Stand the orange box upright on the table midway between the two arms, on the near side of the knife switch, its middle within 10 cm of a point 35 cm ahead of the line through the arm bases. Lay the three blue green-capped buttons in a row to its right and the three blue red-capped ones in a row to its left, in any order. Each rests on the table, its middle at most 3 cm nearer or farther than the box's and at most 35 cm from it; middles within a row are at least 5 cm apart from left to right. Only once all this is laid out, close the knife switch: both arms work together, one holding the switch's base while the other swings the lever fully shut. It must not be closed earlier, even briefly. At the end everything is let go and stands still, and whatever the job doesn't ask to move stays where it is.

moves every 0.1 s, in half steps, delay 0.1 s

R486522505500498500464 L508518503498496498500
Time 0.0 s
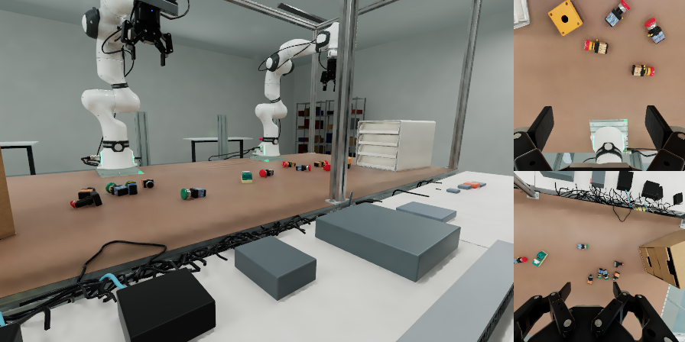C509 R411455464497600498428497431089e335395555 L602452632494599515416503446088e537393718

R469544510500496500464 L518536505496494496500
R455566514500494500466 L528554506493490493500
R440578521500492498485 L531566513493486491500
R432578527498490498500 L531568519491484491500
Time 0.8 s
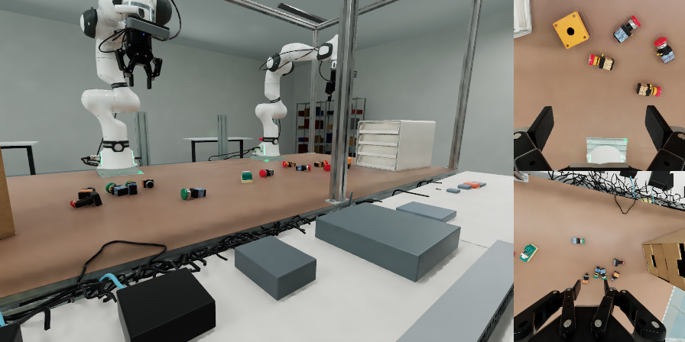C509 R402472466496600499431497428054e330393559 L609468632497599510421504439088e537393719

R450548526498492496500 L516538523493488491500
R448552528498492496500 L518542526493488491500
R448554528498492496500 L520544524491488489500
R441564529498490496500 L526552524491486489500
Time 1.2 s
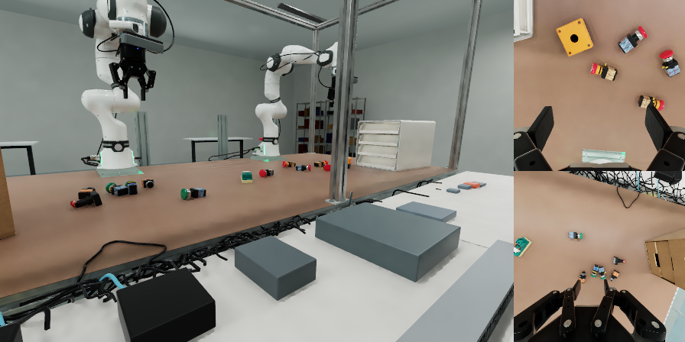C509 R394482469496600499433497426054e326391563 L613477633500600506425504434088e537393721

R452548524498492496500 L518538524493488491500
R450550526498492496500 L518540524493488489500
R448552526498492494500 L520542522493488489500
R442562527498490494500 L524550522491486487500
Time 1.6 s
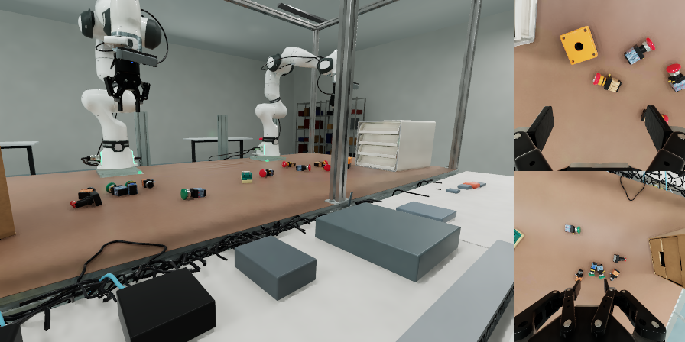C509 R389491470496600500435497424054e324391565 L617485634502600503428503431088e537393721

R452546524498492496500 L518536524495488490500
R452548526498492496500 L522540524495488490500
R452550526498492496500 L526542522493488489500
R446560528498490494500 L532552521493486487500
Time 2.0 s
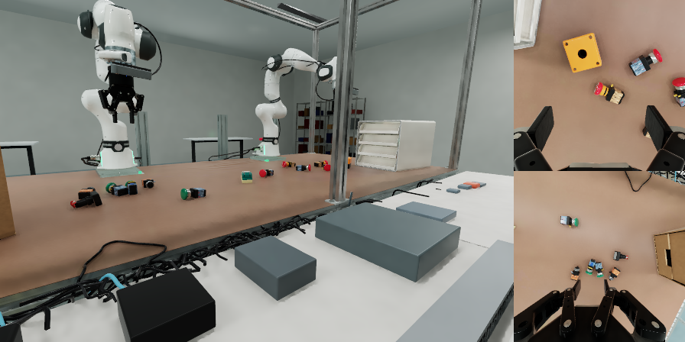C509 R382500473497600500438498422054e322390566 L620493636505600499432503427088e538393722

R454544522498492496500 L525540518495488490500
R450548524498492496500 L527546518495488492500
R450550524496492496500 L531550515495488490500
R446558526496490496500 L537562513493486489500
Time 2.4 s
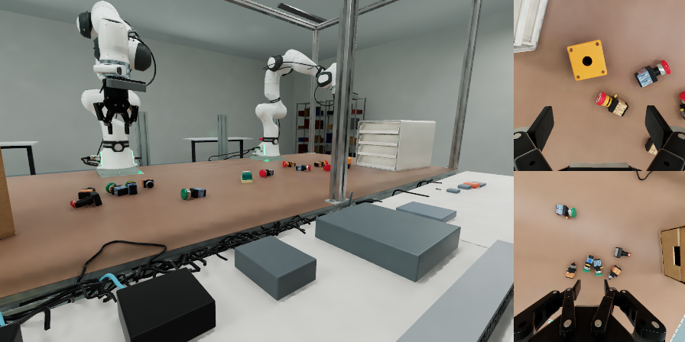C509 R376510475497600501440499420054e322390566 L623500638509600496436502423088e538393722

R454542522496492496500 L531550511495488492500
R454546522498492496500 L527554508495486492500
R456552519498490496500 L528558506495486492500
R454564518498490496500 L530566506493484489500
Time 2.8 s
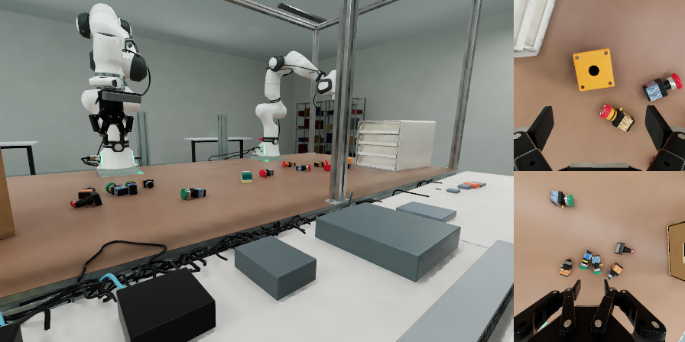C509 R369520477498600501443499418054e321390566 L628509639513599493441502419088e540394719

R465552515498492496500 L524552506495488492500
R471562512498492498500 L520554506493488493500
R479566508498492498500 L516552503493488493500
R482570505498492498500 L516550503493486493500
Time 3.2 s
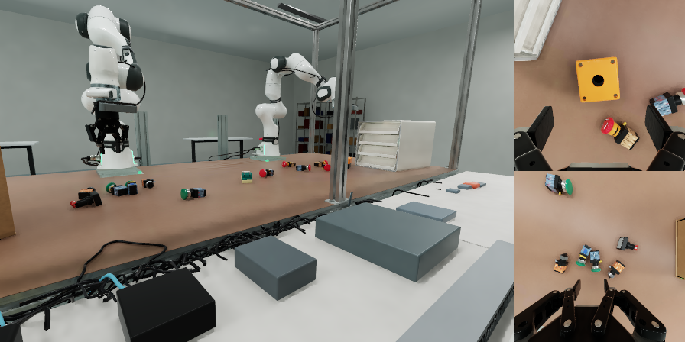C509 R364527480499600500446499416054e321391565 L630517640517598492445502417088e542395716

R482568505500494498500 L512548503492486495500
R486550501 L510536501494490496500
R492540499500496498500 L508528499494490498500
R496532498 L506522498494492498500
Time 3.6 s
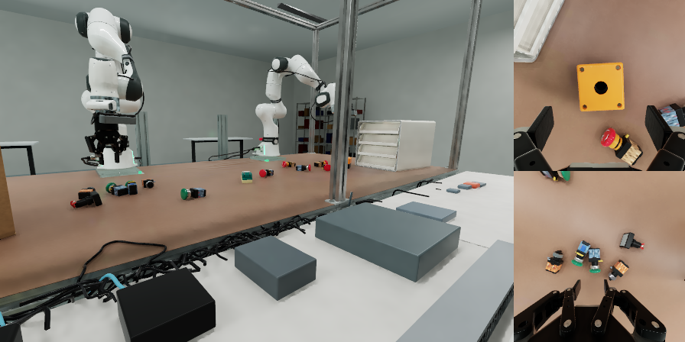C509 R362537480498600500448499414054e324392560 L632524640520597490448502414088e544397713

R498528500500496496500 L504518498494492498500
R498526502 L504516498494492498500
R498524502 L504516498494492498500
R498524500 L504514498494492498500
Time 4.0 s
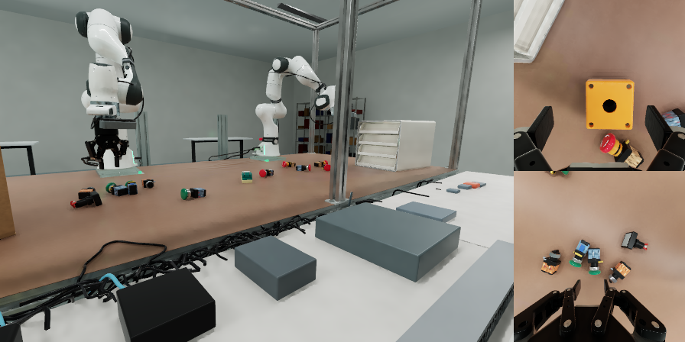C509 R362541480498600500449499414054e326393557 L632527640522597490450502413088e545397712

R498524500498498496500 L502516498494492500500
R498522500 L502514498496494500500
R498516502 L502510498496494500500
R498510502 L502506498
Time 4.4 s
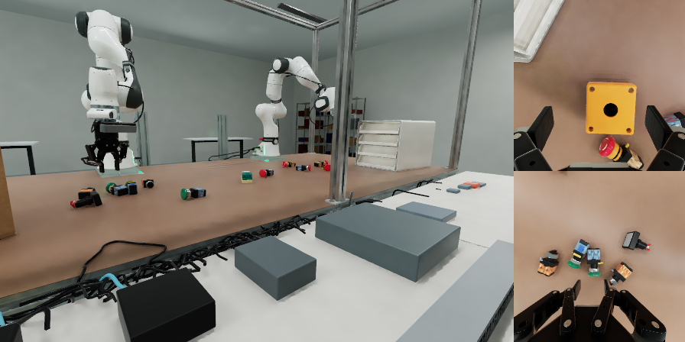C509 R362544480498600500450499413054e328393555 L632529641522597489451501413088e546398711

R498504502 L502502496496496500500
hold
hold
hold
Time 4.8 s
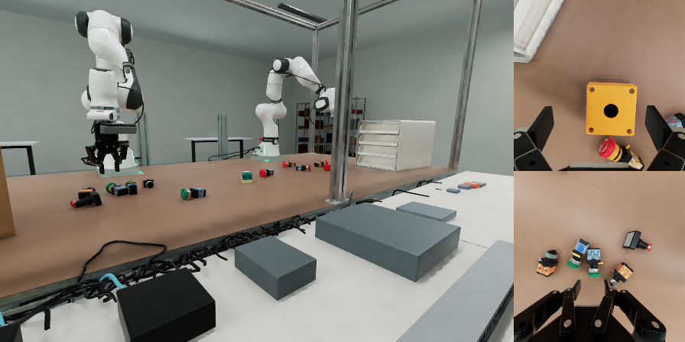C509 R362544480498600500450499413054e328394554 L632530641522597489452501412088e546398710

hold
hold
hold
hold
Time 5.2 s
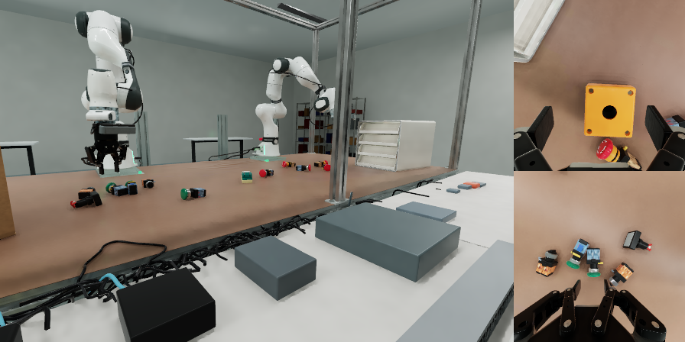C509 R361545480500600500450500413054e328394554 L633530640523597488453500412088e546398710

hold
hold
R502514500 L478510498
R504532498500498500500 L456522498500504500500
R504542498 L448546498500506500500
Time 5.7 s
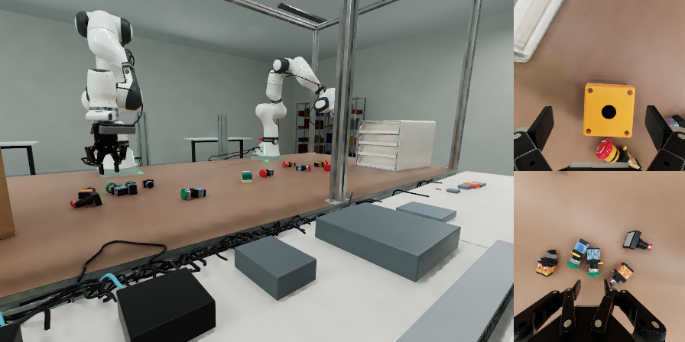C509 R361545480500600499450500413054e328394554 L632530640523597488453500412088e546398710

R504548498 L452564500
R504548498 L468578501498504500500
R504544498 L484582499498504500500
R506532497 L494566498
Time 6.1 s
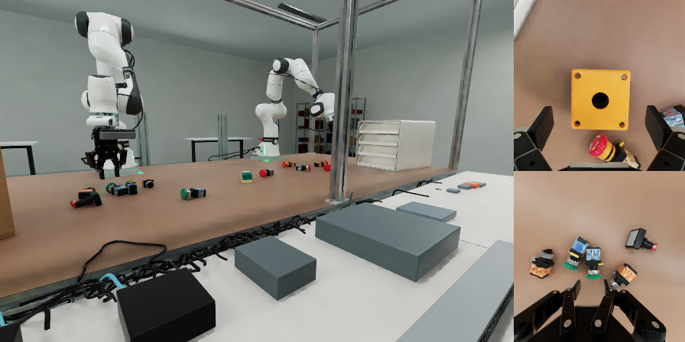C509 R361551481500600499451499413054e330396550 L624540640523596486451499413088e547400706

R506528495 L502558498
R506526495 L504546496
R509526493 L504538494
R507522493 L505524492
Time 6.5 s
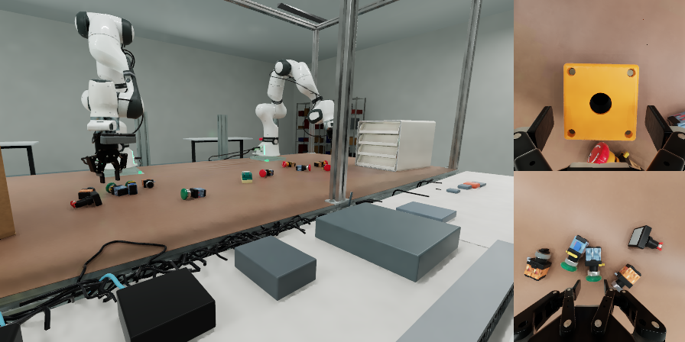C509 R361553481500600499451499413054e332397548 L624548641523596487450500413088e550403702

R507524493 L505522490
R507524493 L507520489
R509526491 L507520487
R509522491 L507516487
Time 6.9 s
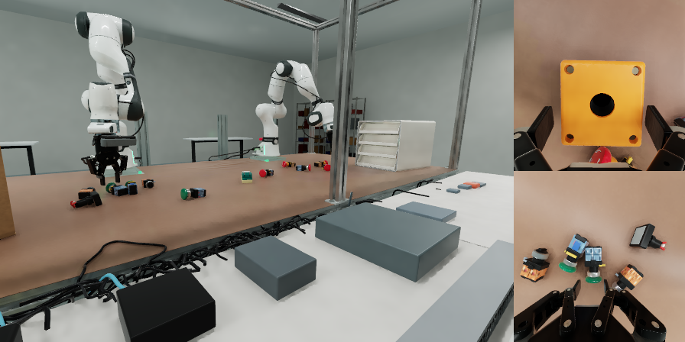C509 R361556481500600499451499413054e333398546 L624552641523596487450500413088e552405700

R509524491 L507516487
R509524491 L507516487
R509524491 L507518487
R509524489 L507518489
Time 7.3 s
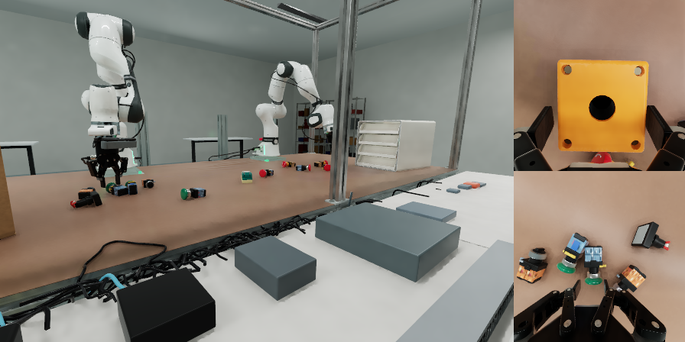C509 R361558481500600499451499413054e334398545 L624554641523596487450500413088e553406699

R509520489 L507514489
R509516489 L507508487
R509512489 L507504487
R509510491 L507500487
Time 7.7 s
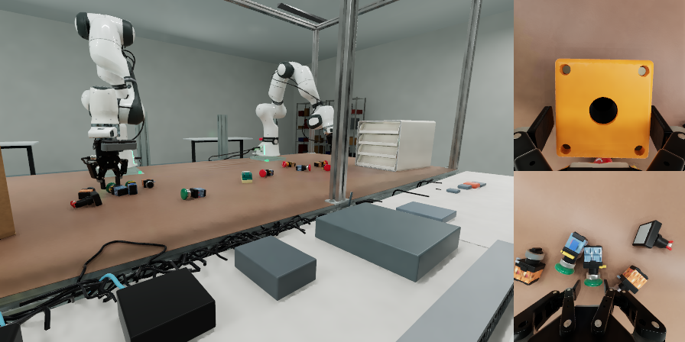C509 R361559481500600499451499413054e335399543 L624556641523596487450500413088e554407698

R509510491 L505500486
R506508495 L505500488
R502506498 L505500490
L504502494
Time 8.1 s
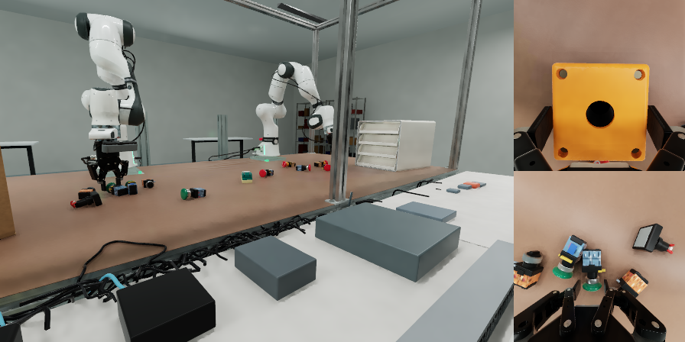C509 R362560480500600499451499413054e336400542 L624556640523596486450499414088e554407698

L502502498
R500496502
R500496502
R500496502
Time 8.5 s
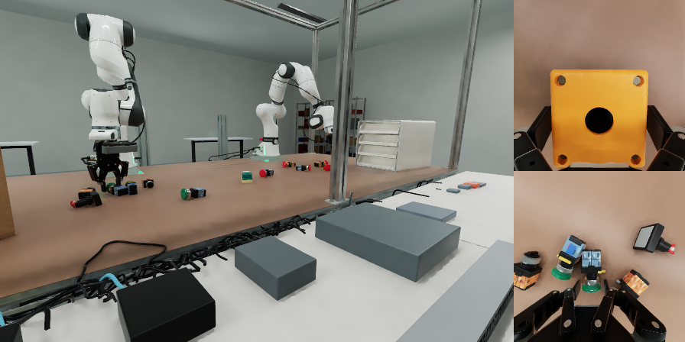C509 R362561480500600500451500413054e336401541 L625556640523596486449499414088e555408698

R500496502
R500496502
R500496502
R500496502
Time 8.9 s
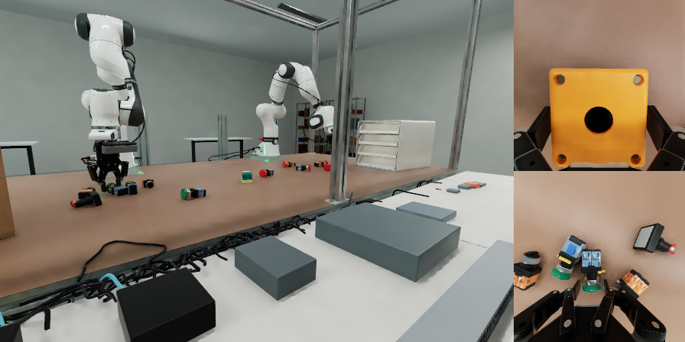C509 R362561480500600500451500413054e336401541 L625556640522596486449499414088e555408698

R500496502500500500460 L498498500500500500460
R500496502500500500460 L498498500500500500460
R500496502500500500460 L498498500500500500460
R500496502500500500461 L498498500500500500460
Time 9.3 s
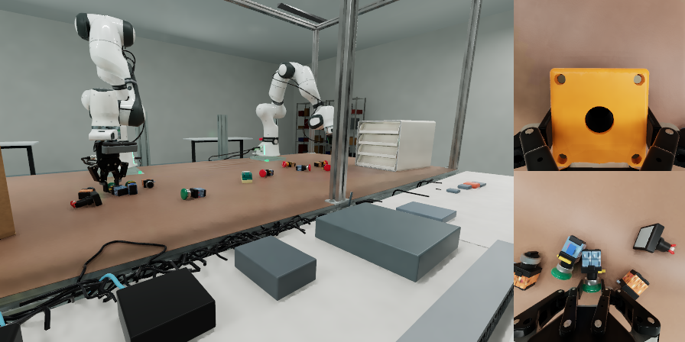C509 R362561480500600500451500413040e336401541 L625556640522596486449499414077e555408698

R500496502500500500461 L498498500500500500460
R500496502500500500461 L498498500500500500460
R500496502
R500496502
R500496504
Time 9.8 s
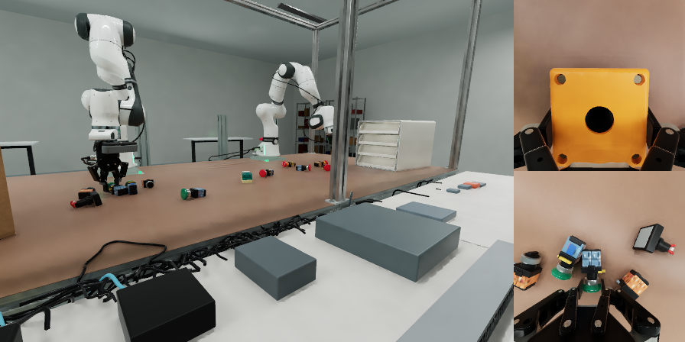C509 R362561480500600499451499413040e336401541 L625556640522596486449499414077e555408698

R498498504
R498474504 L498472500
R498448504 L498446500
R498416504500502500490 L498414500500502500490
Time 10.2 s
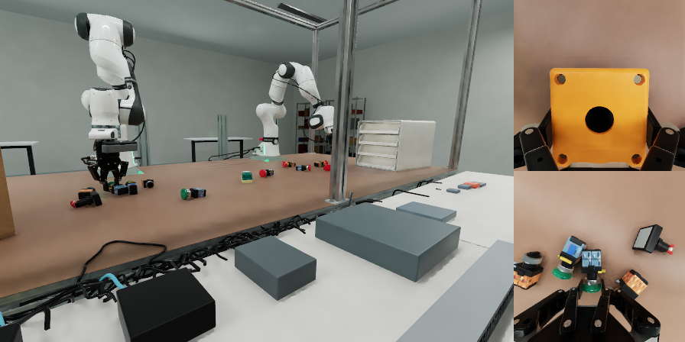C509 R362559480500600500451500413040e334399544 L625555639522597486449499414077e554407699

R498394506500504500490 L496388502
R509382533498510500490 L460380495500506498490
R523380562498518502490 L425384490500510498490
R544414602496520502490 L381418484500510498490
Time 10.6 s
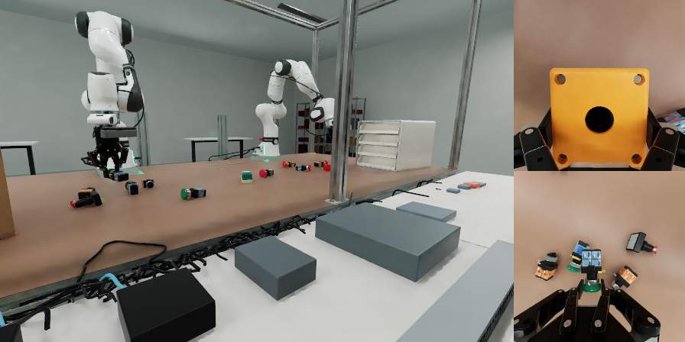C509 R364543482501600502448502415040e328394555 L622541636521597485446499416077e547401704

R560448629496520502490 L353452480500510498490
R567478644496518502490 L341478481500508498490
R568496648498518504490 L341492481500508498490
R569502642498518504490 L347494477500508498490
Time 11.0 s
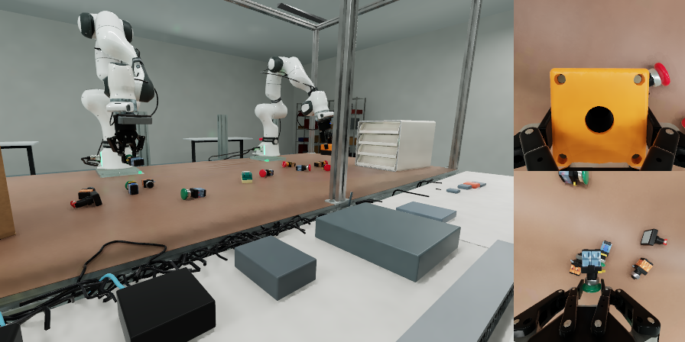C509 R373536499501600502441502419040e322390568 L603535630520597485442499418077e539396711

R571500636496518502490 L351492476498508498490
R573498634496520500490 L354488472498508498490
R577496635496520498490 L352488472498508498490
R579496635496520498490 L352486472498508498490
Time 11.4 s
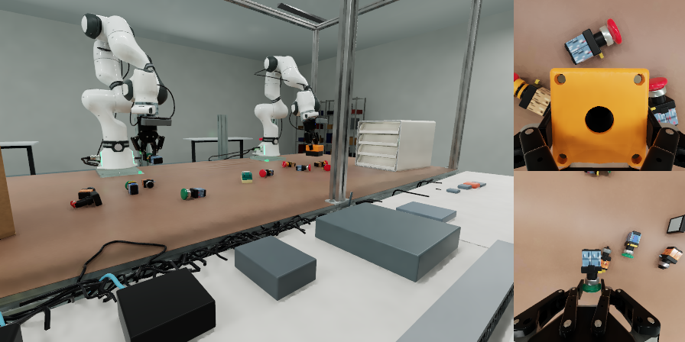C509 R384537521499600501435500424040e320389576 L580536624519597485439500421077e534395712

R581496635496520496490 L352486470498508496490
R583498637498522496490 L354486470498510496490
R583502637498522496490 L356488470498510496490
R577528619498522496490 L358488466498510496490
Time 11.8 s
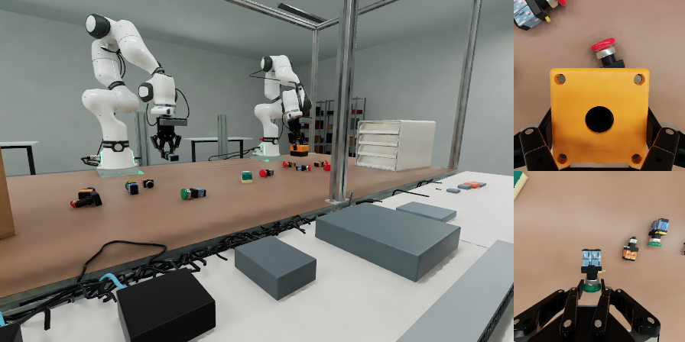C509 R395537542498600501429499430040e321390580 L556536618518597484435499424077e529394713

R572554602498522496490 L363486463496508496490
R559584567500520496490 L365486457496508496490
R543610542502516498490 L366488451496508496490
R532614521506512498490 L366492447498508494490
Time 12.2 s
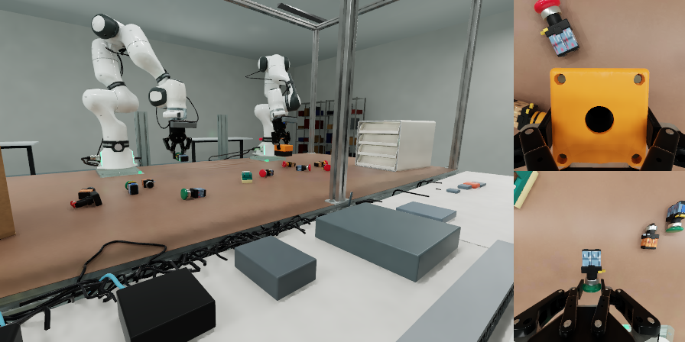C509 R402542556500600497423498437040e326390580 L532535613516597483431499428077e524394712

R529610510508508499490 L364498443498508494490
R530590506508506499490 L363506439498508494490
R532574505506504498490 L363512437498508494490
R530550504504504496490 L363516435498508494490
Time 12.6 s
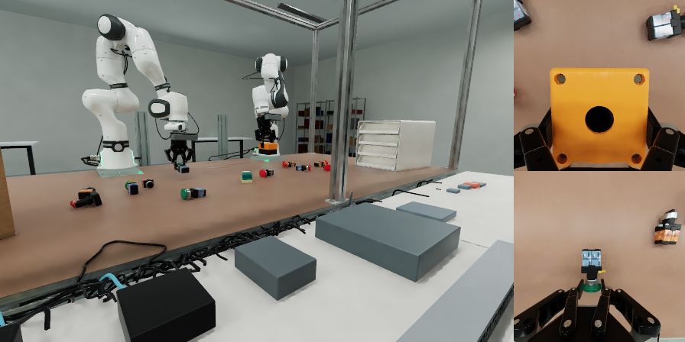C509 R402555558499600498421498439040e339393569 L509533608516597482427499431077e519395709

R530532506504504496490 L363516431496508496490
R527520510 L361516428496508496490
R525512508 L361516428496508496490
R523510508500502496525 L373536431497510494490
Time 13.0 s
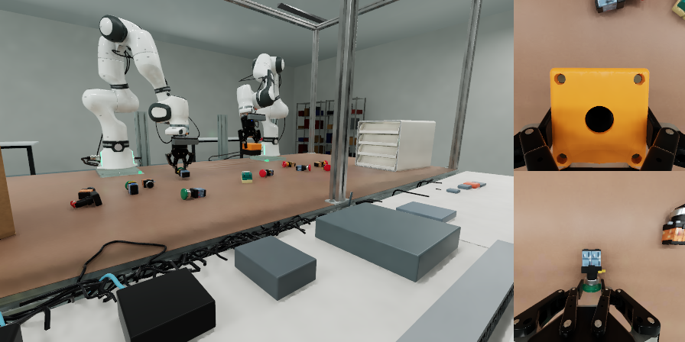C509 R403559557498600500420498440040e344396565 L487533601515597481424499435077e513399702

R521512510500502496525 L385556434497510494490
R517512509502500496525 L424584446497508494490
R511512507502500498516 L460604455496504496490
R506494502 L487604463496502496490
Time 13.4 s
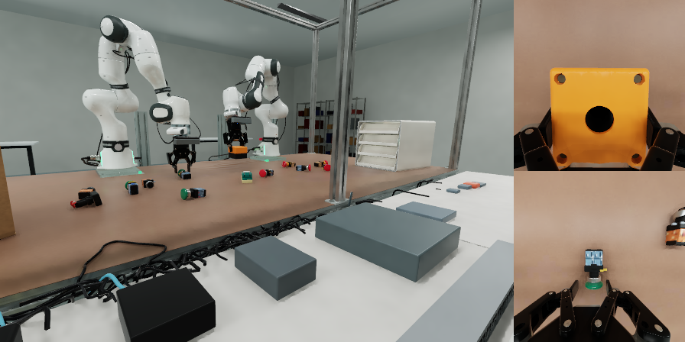C509 R405559558500600499420500440064e345396564 L469539597514597481420500439077e507405693

R502476498 L503596466494500498490
R500450498 L507574468492500497490
R494430498 L504558470492500497490
R489410491 L502534474490500497490
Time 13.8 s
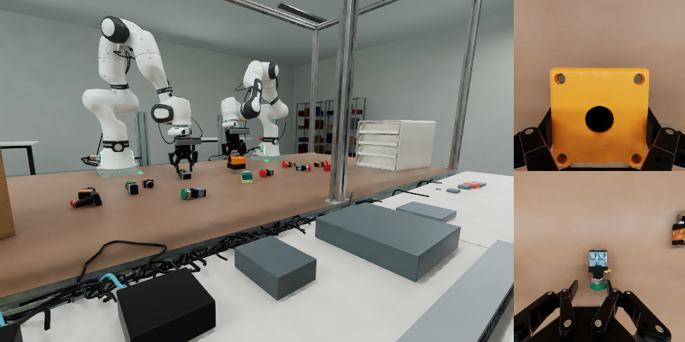C509 R407558559501600502419502441065e345396565 L468552595515597483420502440077e504412686

R483398487 L502518476490500497490
R476388476494498502500 L502510476490500497490
R471384467 L504506478492500499490
R462398449496500502494 L504506478492500499514
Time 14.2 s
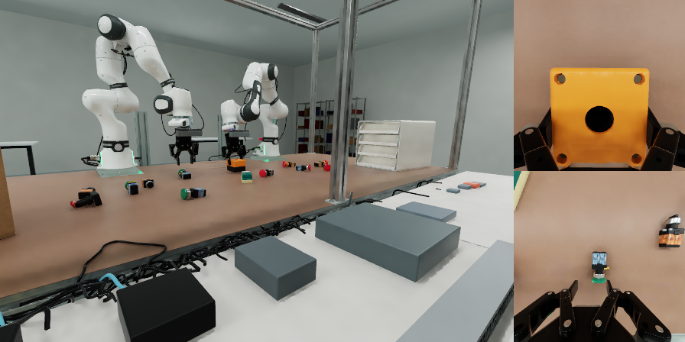C509 R408545557500600501419501442065e334392574 L468555594515597481420501440077e503414684

R457412434496500500494 L503506482494500500512
R453438418498500500494 L503508488496500500512
R449462410 L500506494498500500509
R448480405 L500480498
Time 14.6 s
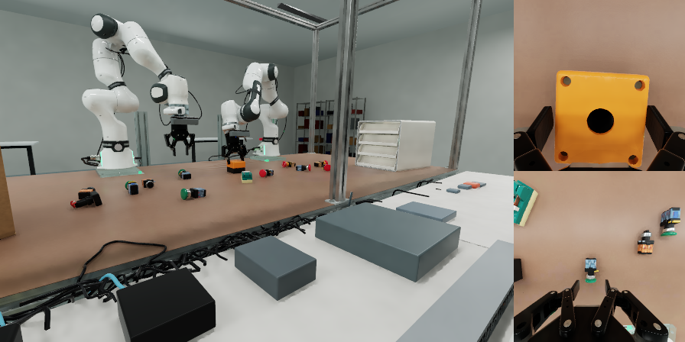C509 R406536548501600499418500442059e325390579 L469555592516597479420500439088e503414683

R448488405502500502500 L500452502
R450490406 L500426502504512498500
R454492406 L503408508508524499500
R458492404502498502500 L511400515512536499500
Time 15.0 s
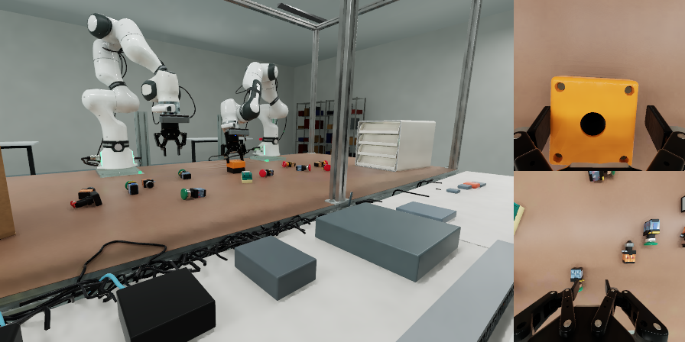C509 R399535531501600499417501444059e324390577 L468550589515596477418499443088e504413684

R462494405 L519400518516544501500
R464496403 L533414517518548501495
R466498403 L541428519518550499495
R466500403504498504500 L549444516520552500495
